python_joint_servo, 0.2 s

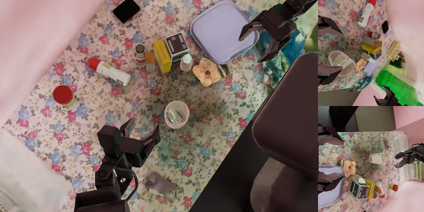R joints -34 -100 87 -130 -34 -3 20, 215 -246 185, 19 67 -72, 96 -26 0, 69. L joints -13 56 -50 -109 49 21 -29, 328 84 134, 14 -86 -49, -86 -35 37, 70. Camera 205 189 1199, 12 -16 -98, -81 -59 0
right.servo_j([-0.589, -1.741, 1.523, -2.270, -0.597, -0.051, 0.352])
right.gripper.move(0.069)
left.servo_j([-0.220, 0.979, -0.870, -1.897, 0.856, 0.360, -0.507])
left.gripper.move(0.070)

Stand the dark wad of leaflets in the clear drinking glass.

right.gripper.move(0.070)
left.servo_j([-0.217, 1.009, -0.839, -1.985, 0.968, 0.521, -0.331])
left.gripper.move(0.072)
